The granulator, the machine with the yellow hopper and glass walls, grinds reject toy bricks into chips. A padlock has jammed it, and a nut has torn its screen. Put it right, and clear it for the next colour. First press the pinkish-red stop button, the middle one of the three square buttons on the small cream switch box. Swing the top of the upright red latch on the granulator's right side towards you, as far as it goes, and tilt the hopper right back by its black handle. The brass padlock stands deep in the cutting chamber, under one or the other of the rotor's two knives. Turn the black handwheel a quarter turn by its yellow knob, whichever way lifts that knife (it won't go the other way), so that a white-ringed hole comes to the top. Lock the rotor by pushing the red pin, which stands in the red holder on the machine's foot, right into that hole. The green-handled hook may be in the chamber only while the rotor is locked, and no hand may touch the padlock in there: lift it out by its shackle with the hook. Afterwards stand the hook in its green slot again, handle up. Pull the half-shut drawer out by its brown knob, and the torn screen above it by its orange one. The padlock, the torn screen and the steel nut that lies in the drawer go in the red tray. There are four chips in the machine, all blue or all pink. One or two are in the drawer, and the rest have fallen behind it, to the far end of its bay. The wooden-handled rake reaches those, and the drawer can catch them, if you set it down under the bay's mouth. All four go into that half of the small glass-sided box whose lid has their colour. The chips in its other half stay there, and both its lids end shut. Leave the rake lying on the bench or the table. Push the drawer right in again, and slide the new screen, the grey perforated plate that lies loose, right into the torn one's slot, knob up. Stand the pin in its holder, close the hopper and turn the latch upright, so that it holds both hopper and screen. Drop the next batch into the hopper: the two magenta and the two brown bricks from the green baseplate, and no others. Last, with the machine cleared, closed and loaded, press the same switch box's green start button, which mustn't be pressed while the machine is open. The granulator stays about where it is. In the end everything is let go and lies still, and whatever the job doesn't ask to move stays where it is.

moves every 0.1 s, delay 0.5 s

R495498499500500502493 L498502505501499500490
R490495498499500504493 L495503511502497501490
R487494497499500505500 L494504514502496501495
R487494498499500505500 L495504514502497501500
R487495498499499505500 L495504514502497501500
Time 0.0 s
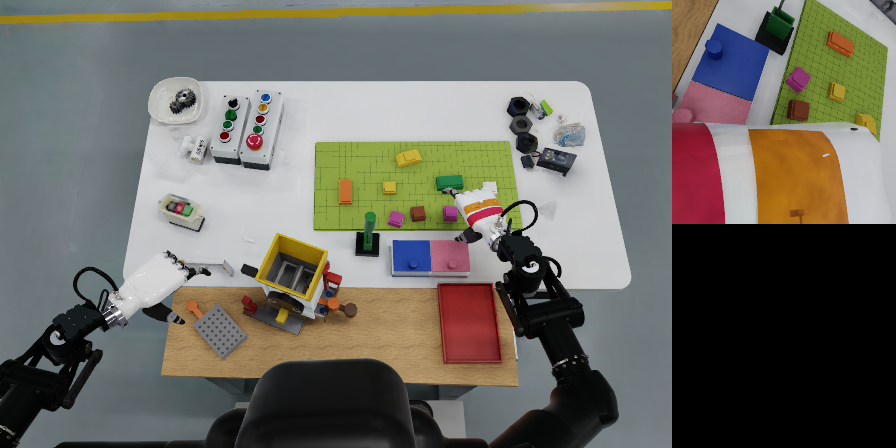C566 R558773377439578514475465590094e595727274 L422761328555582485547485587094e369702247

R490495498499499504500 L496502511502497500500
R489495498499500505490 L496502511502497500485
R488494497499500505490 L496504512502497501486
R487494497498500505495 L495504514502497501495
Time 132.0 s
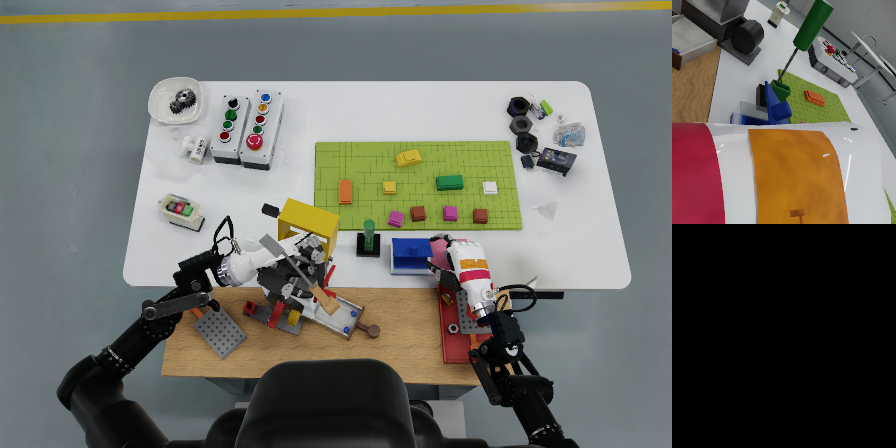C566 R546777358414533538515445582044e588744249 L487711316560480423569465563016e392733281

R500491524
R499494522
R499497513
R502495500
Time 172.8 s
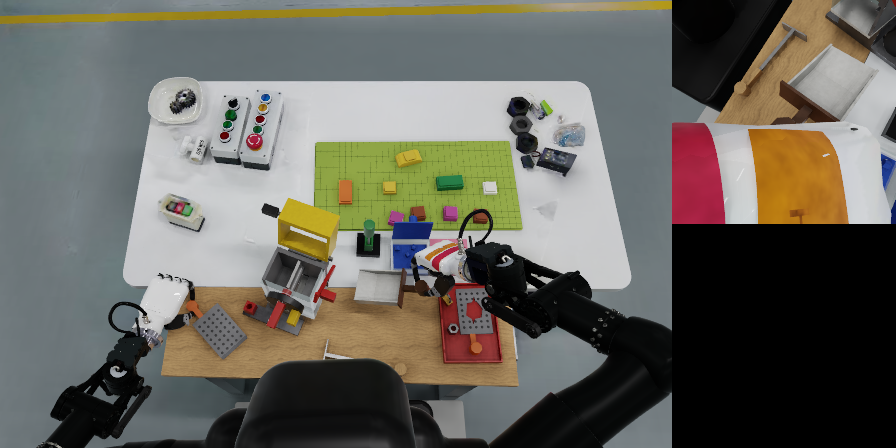C566 R538766333451576458453518587025e598677283 L412797333543590508503490599023e377728242

R494506490502504504490
R493508486502504504490
R493507486502504505490
R494507487501505505490
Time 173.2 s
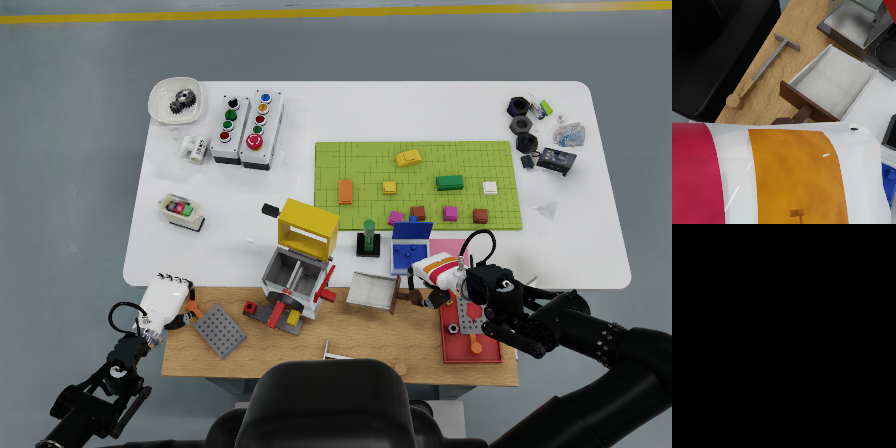C566 R535769329443574464458512590025e600679281 L412797333543590508503490599023e376727243

R494508487501505504490
R496505491501502503490
R495505490500502503490
R495505491501504504490
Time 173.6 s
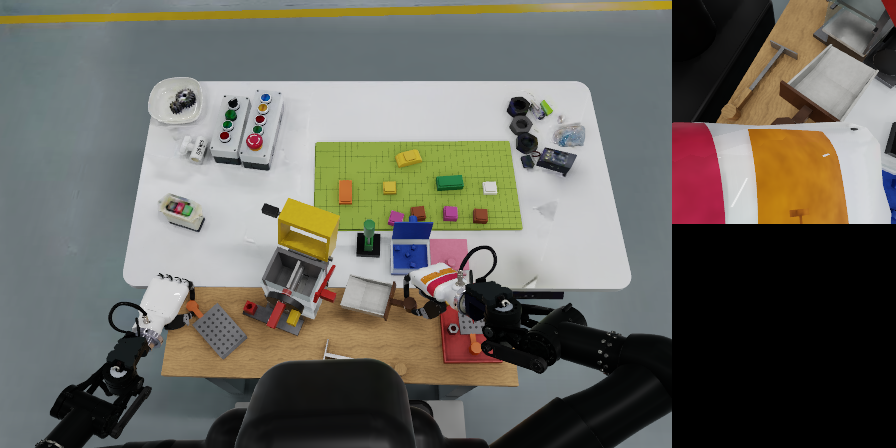C566 R532771325437572470462506592025e602682280 L412797333543590508503490599023e376727243

R494506488500504504490
R494505489500504503490
R495505491500503503490
R495505491500503503490e503512496
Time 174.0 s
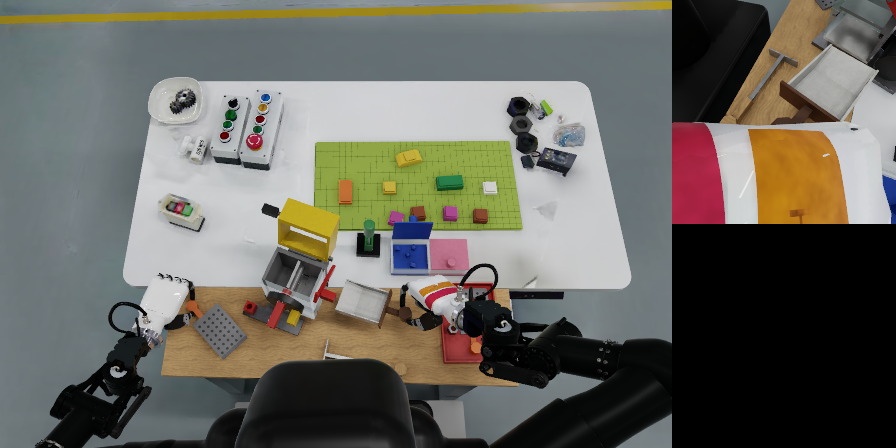C566 R530773321432569475467502594025e603685279 L412797333543590508503490599023e376727243

R496504492500503503490e504513495
R495503492500502503490
R497503494501502502490
R496502495500502502490
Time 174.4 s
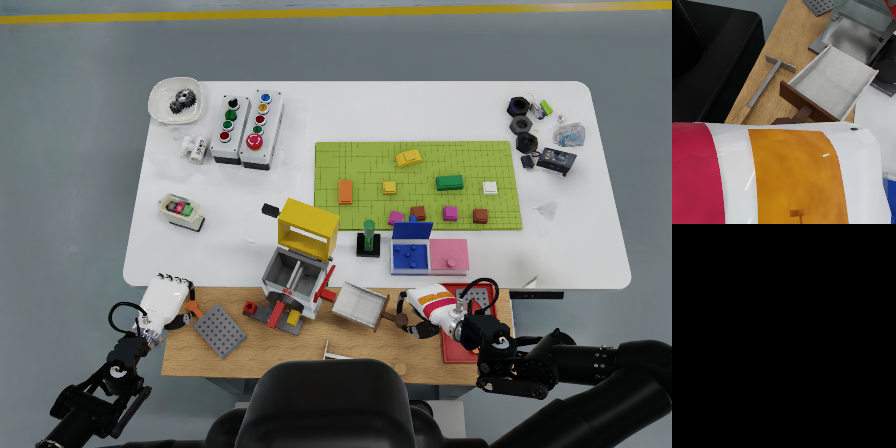C566 R528774318428566479472499596025e603688279 L412797333543590508503490599023e376727243

R495503496
R495502498500501501490
R495502498e503511495
R496502498500501502490e504512494
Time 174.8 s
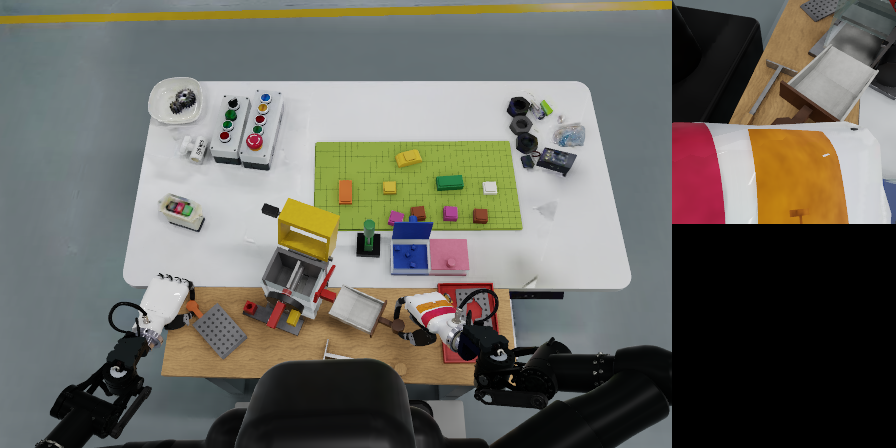C566 R526776316425564483475497597025e604691278 L412797333543590508503490599023e376727243

R497502498
R497502499
R496501500501502501490
R496501499e501510496
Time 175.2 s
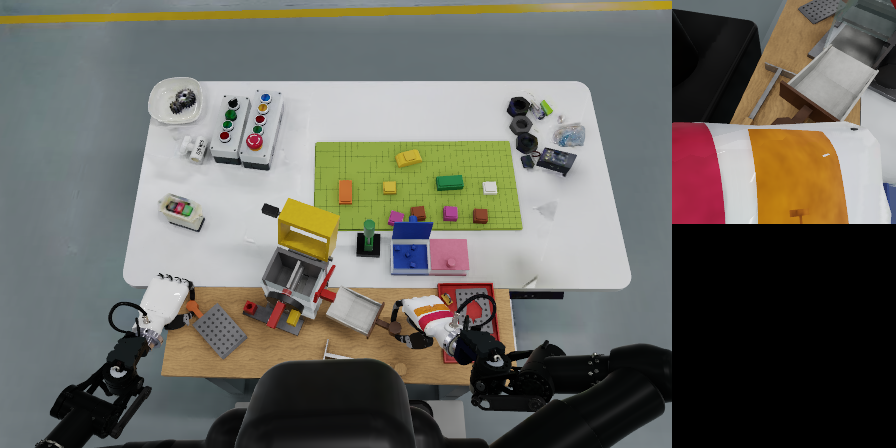C566 R524777315424563484477497597025e603694279 L412797333543590508503490599023e376727243

R496502497e502511494
R496502498499501501490
R496502498
R496501499500501501490
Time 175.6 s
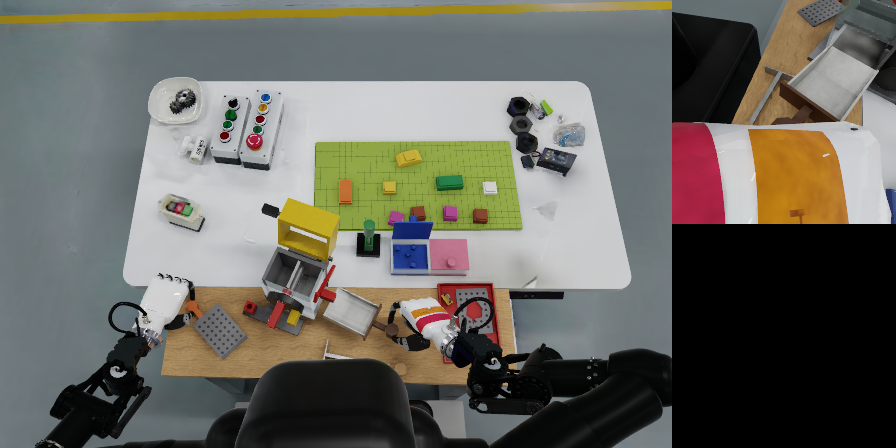C566 R523777314423562485478496598025e604697278 L412797333543590508503490599023e376727243

R497501499
Re502506494 Le498497503
Re503505494 Le498497503
hold
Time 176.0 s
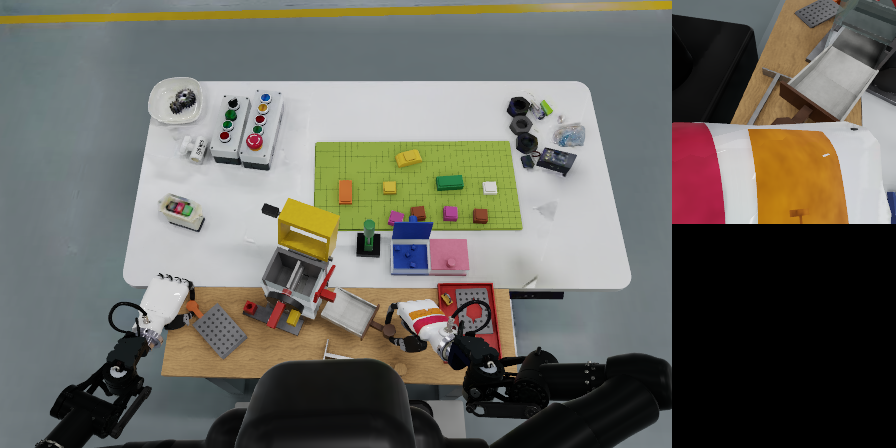C566 R521778314422561486480496598025e604700277 L412797333543590508503490599023e376727243

hold
hold
hold
hold
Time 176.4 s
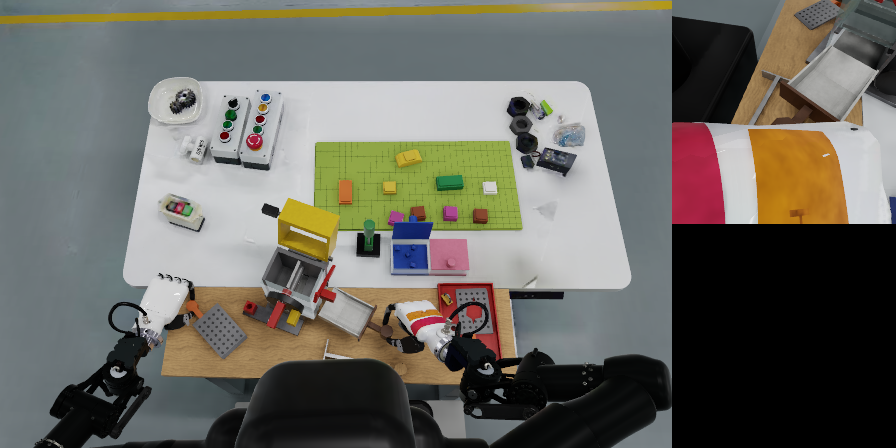C566 R520778313421560487480496598025e604702277 L412797333543590508502490599023e376726243

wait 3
R497500501501500502490
R495501503502499503490
R493502503
R493501503
R493500499e500510495
R495500496e502511492
R495501497499499501490
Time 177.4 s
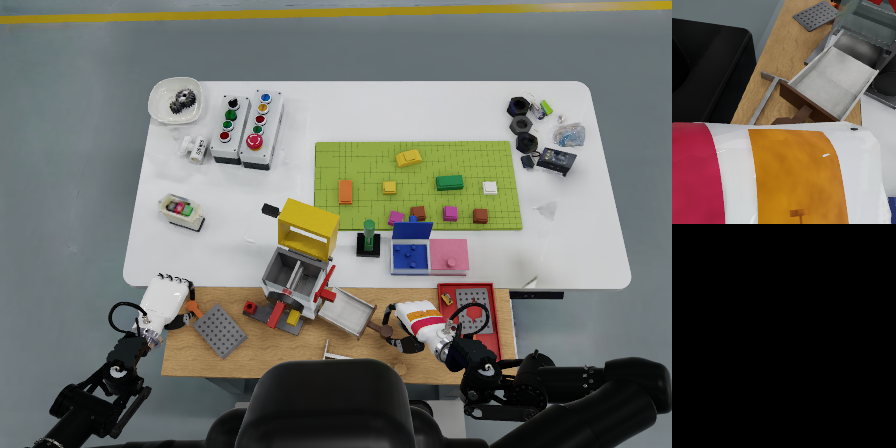C566 R520778314420559487480494598025e604703276 L412797333543590508503490599023e376726244

R494501502499498501490
R495500503
R496499504500497500490
R497500505500495500490
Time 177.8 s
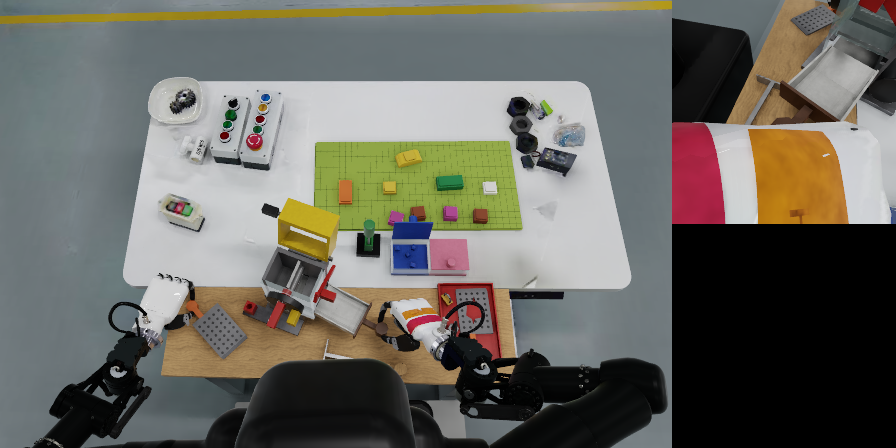C566 R518778314420559488480493598025e604706276 L412797333543590508503490599023e376726244

R497500506501495500490
R498500506500495500490e500500500
R498500505500496500490
R499500503
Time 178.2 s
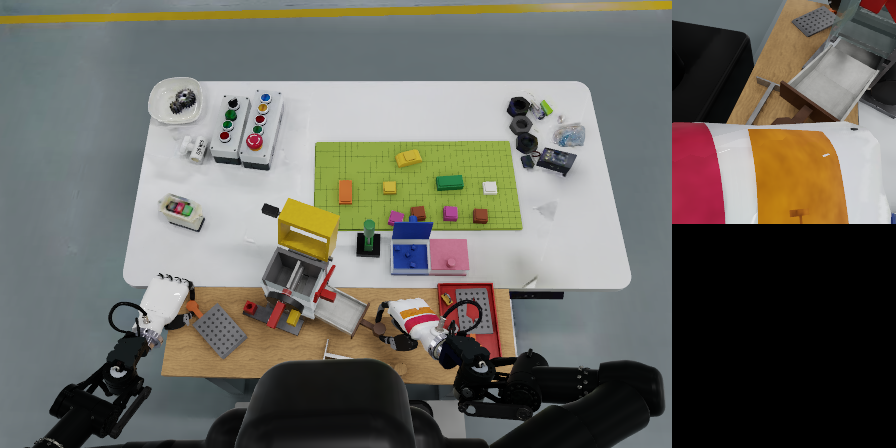C566 R517779315420558486478494597025e604707276 L412797333543590508503490599023e376726244

hold
hold
hold
R490501505500499500490
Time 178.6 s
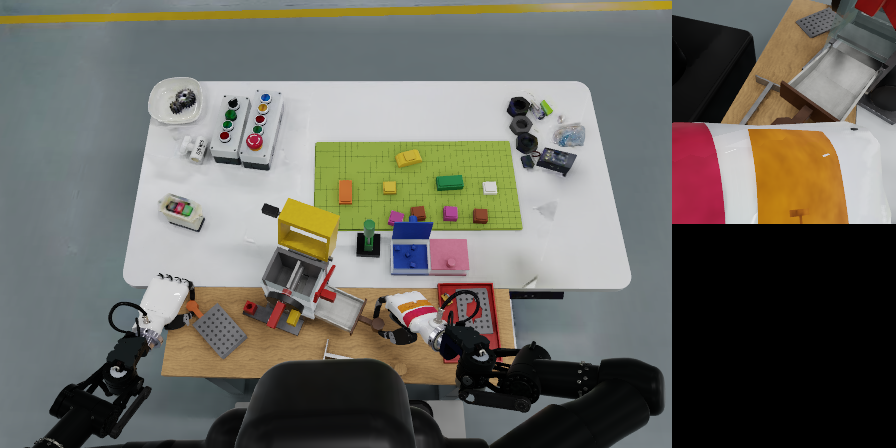C566 R516779317421559481472493596025e603706276 L412797333543590508503490599023e376726244

R480502510500497500490
R474501513500497501490
R474501513
R483500508
R485499506
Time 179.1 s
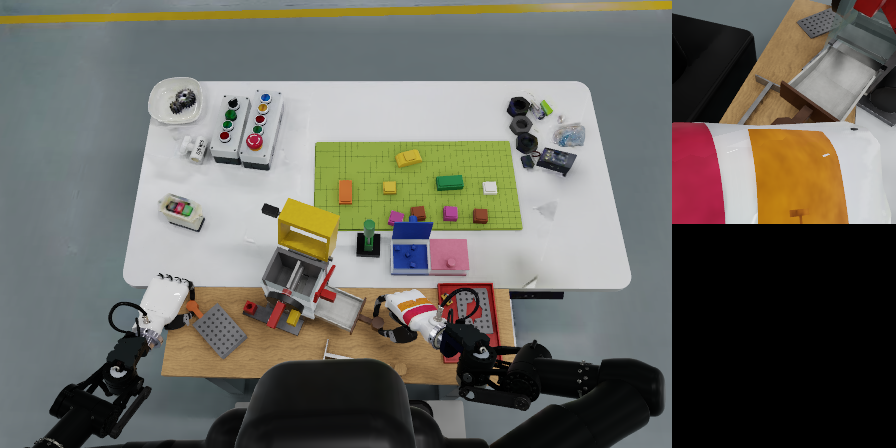C566 R515779318421559480471493596025e603707277 L412797333543590508503490599023e376726244

R485500506
R483500506
R489500504
R491500503
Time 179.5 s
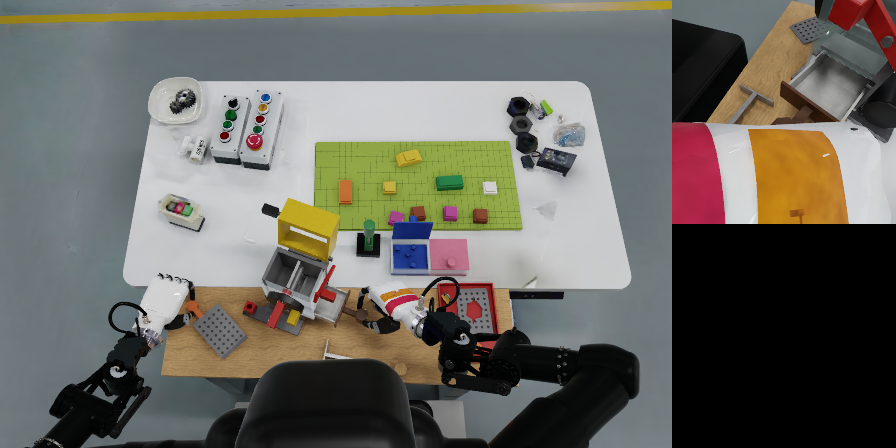C566 R507780323421558478469493595025e598711283 L412797333543590508503490599023e376726244

R492500503
R492500503
R493500503e493497508
R495500502e494495507
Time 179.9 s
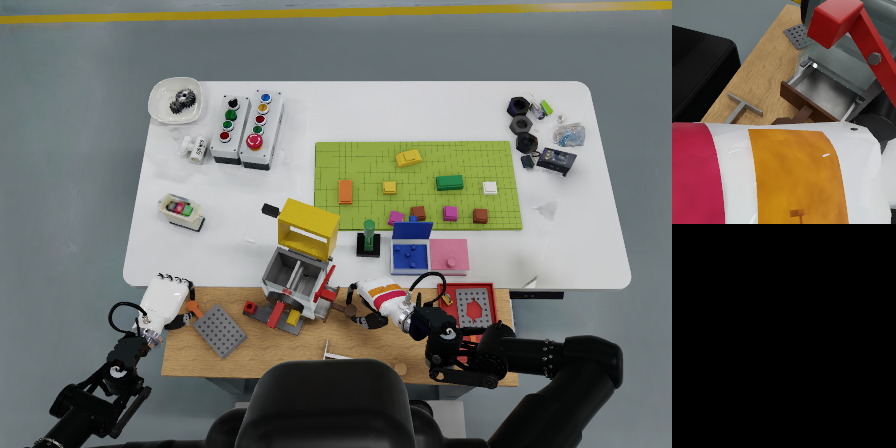C566 R501780325421558478469493595025e594713287 L412797333543590508503490599023e376726244

R495500503
R495500503
R495500502
R497500501500499500525
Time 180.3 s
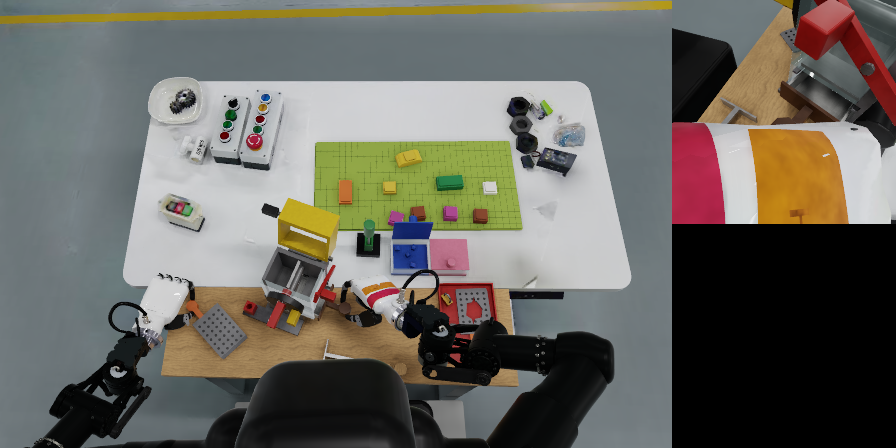C566 R498780326421558478469493595025e591714288 L412797333543590508503490599023e376726244

R497499501500499500525
R498499500500499500515
R500500500500500500505
hold
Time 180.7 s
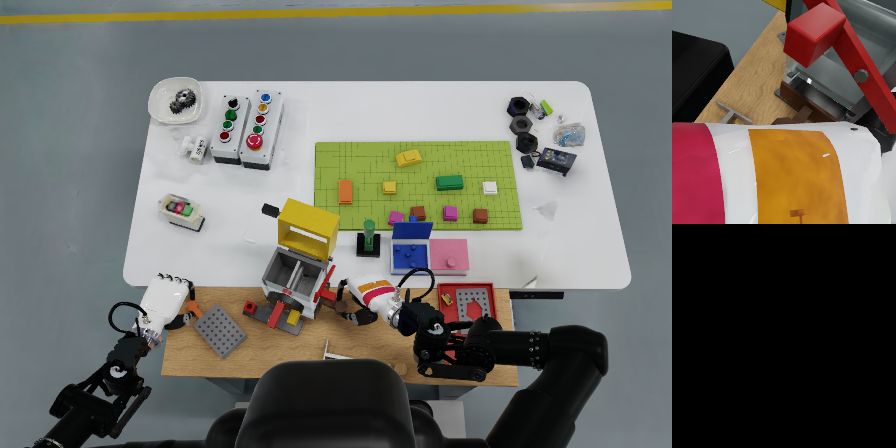C566 R497780327422558478469493595025e589713291 L412797333543590508503490599023e376726244

hold
hold
hold
hold
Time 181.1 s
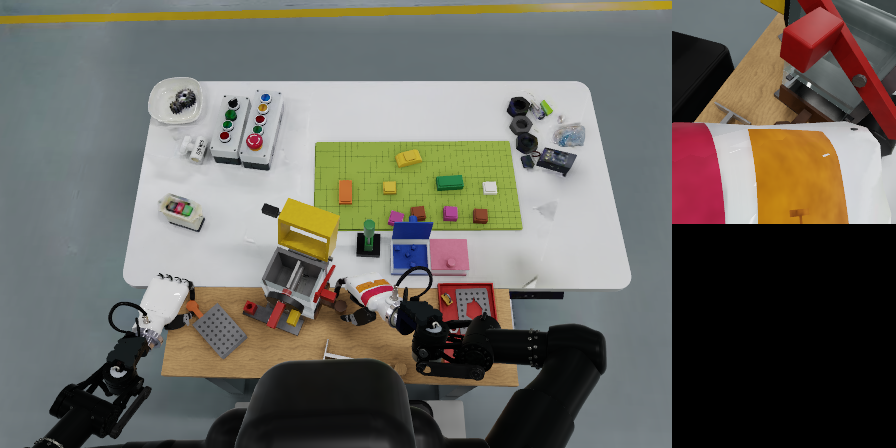C566 R496780327422558477468493594040e589713291 L412797333543590508503490599023e376726244

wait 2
R506499502 L500495500
R512498505 L500489500
R515498506 L500484501
R515497506 L500481503
R515497505 L500482503
R509498504 L500487503
R508498506500500500505 L502489502500500498490
R508496508500500501505 L503488502499499496490
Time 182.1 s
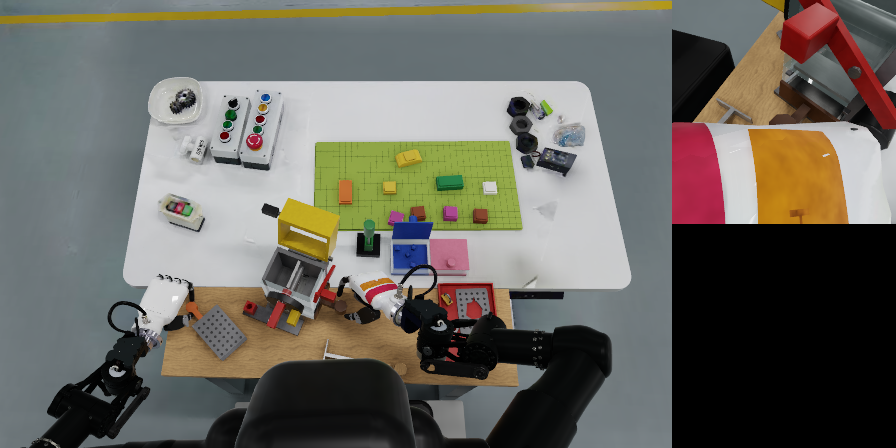C566 R498779328422558477468493594040e591712290 L412796332543590507503492600023e375724243

R511495511 L504486502500500495490
R511495511 L504487502500500496490
R511495511500500501500 L504488502500500496490
R511495511 L504487502500500496490
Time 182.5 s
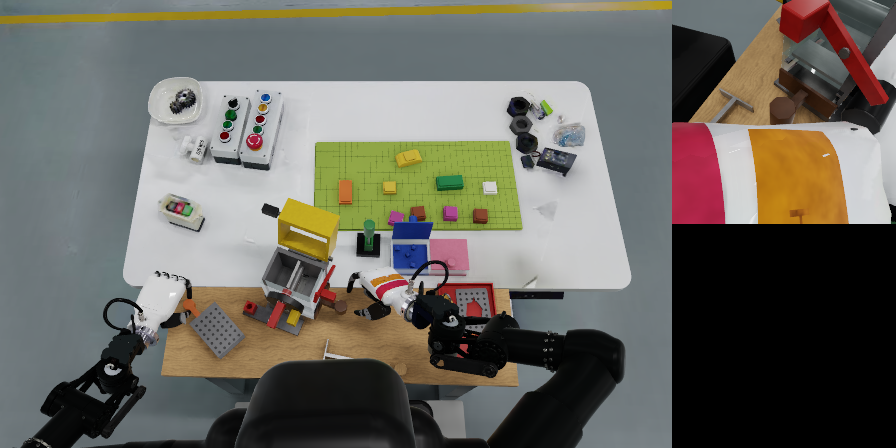C566 R503778330422558477468493594041e594709288 L412791332543590506502492600023e373721243

R512495511 L504487502500500496490
R510495510 L504488502500500496490
R510495510500500501506 L504490502500500496490
R510494510499500502506 L504490501500500495490
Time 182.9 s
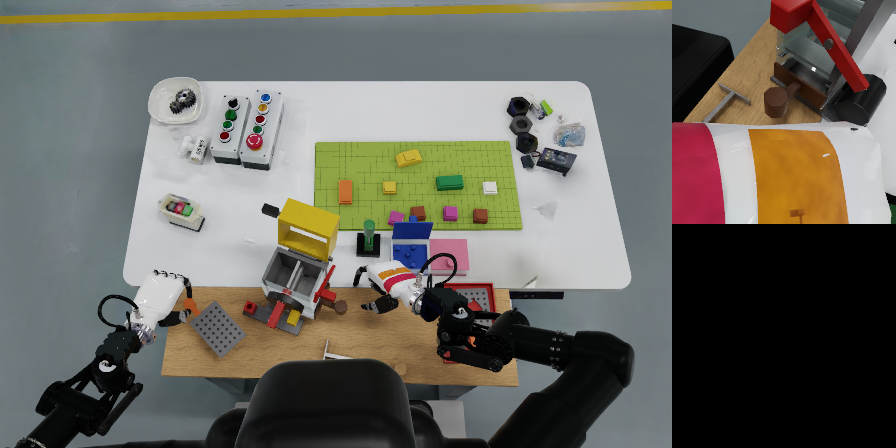C566 R507777333421557477468493595042e596707287 L413788332548588504501495600023e372718243

R511494512500500502505 L505490501500500495490
R510494512 L504491502500500496490
R510495511500499501500 L505491502500500496490
R510494510 L505490502500500495490
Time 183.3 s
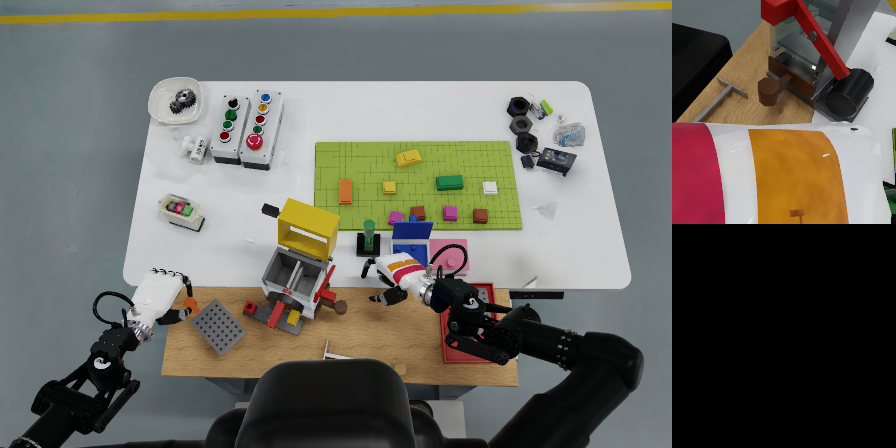C566 R511775337420556477468493595042e597705285 L414785332553585502500497600023e372716243

R511494511500500502500 L505490502500500495490
R511493511 L504491502500500495490
R511494511500500501505 L504491502500500495490
R510494511500499501505 L503491501500500496490
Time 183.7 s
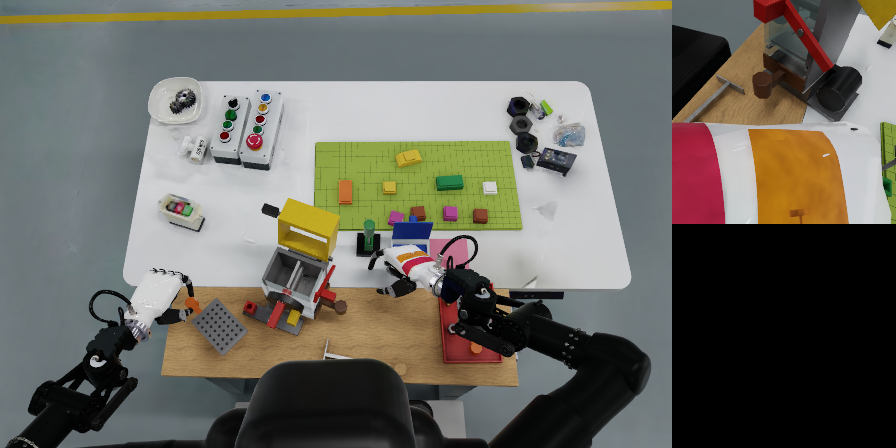C566 R515773341419554476468493594045e599704284 L415783331558581500499500600023e371715243

R509493512 L502491502500500496490
R509493512501499500500 L504491502499500496490
R509493511 L504491502500500495490
R509493511502499500500 L504490503500500495490
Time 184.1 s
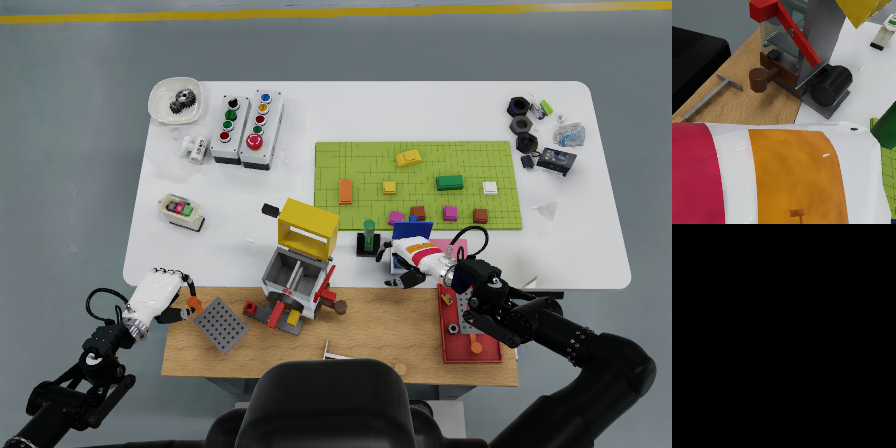C566 R519771344418552476467492594045e599702284 L417781331564577499499502600023e371714243

R509493512 L503491502500500496490
R509494511501499500500 L503491502500500496490
R509494512501499500505 L503491502500500495490
R508494512502499499505 L503492502500500495490
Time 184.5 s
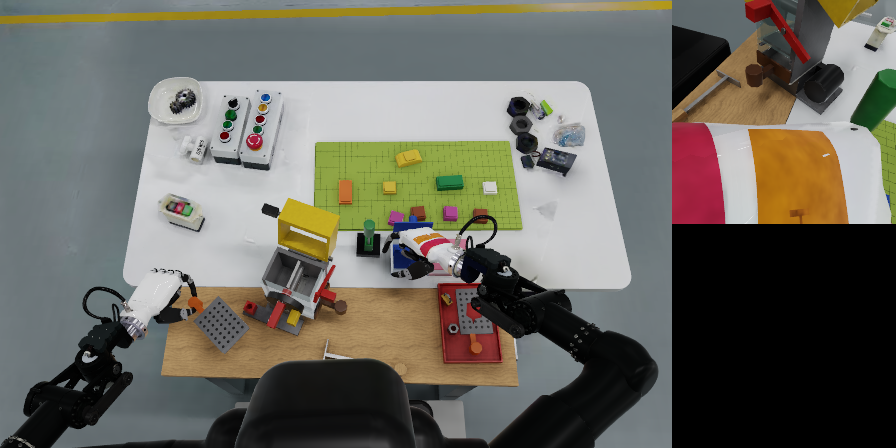C566 R523769349418551475466492594046e599701284 L418779330568573496499506600023e371713243

R507494512502498498505 L502492502500500496490
R506495512502498497500 L503491502500500496490
R507495513503499497500 L503491502500500496490
R506495511502499498500 L503491502500500496490
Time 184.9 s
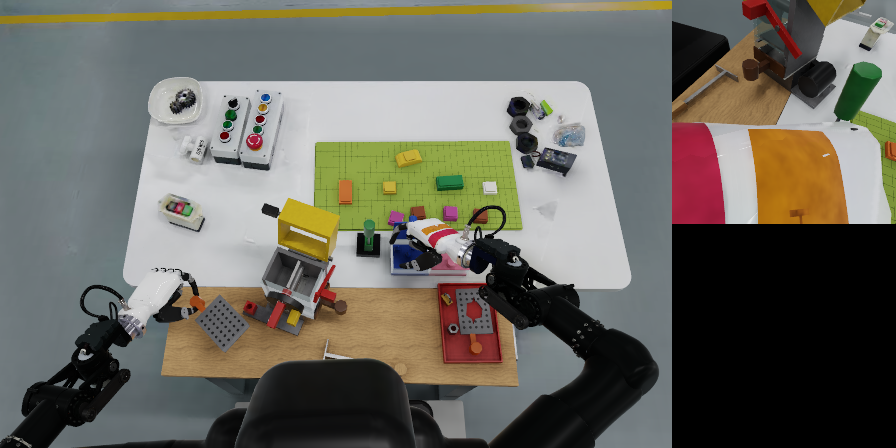C566 R527767353418552475465490593047e599700284 L420777330573568495499508600023e371712243

R507495511502499498500 L503492502500500495490
R506495512502499498500 L503492502500500495490
R507497512501499496500 L503492502499499495490
R507499511501499495500 L503491502499500495490
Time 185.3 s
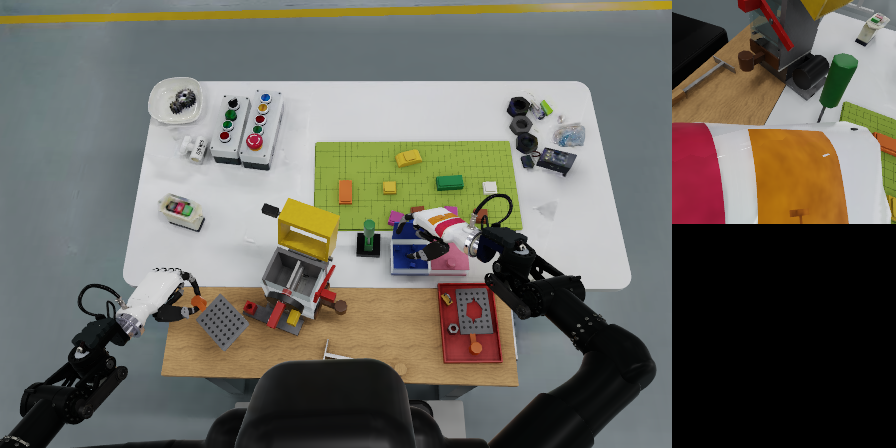C566 R531765358420555475463489592049e598699286 L421775329577563493500511599023e371712243

R507498512501499495500 L503491501500500495490
R507499512501499494500 L503490502500500495490
R507498512501499494500 L503491502499500495490
R506498512501499494500 L503491502499500495490
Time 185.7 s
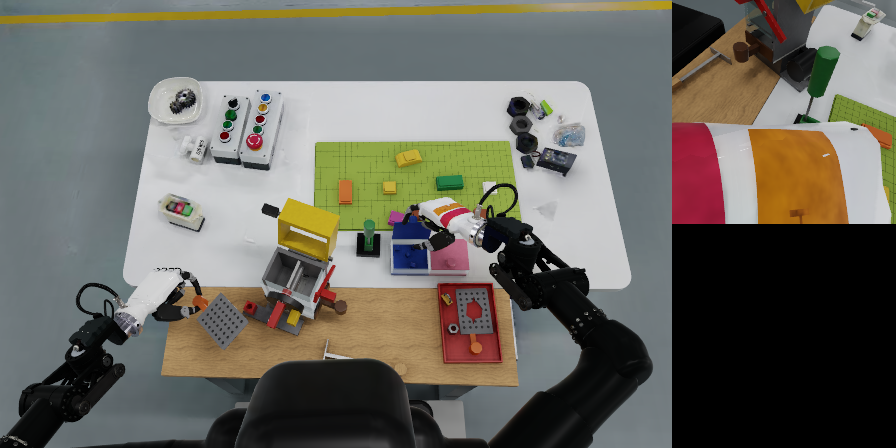C566 R534763362422558476462488592049e597698287 L422773329581558492501513599023e371711243

R505498511501499495500 L503490503500500495490
R506502508499499494500 L504489503500500494490
R509505507497499492500 L504488502499500492490
R509505507496499491500 L505487502499500491490
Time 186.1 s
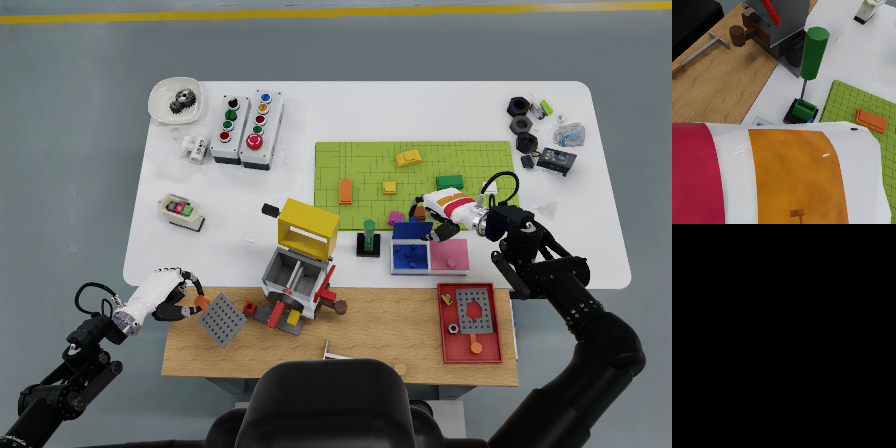C566 R538763367427564476461490591049e595697290 L424771328585551490502517599023e371711243

R508504507496500491500 L505488502499500491490
R503502504498500495500 L503491503500500495490
R503503501498500496500 L503491503500499495490
R505507499496500495500 L504489503500499493490
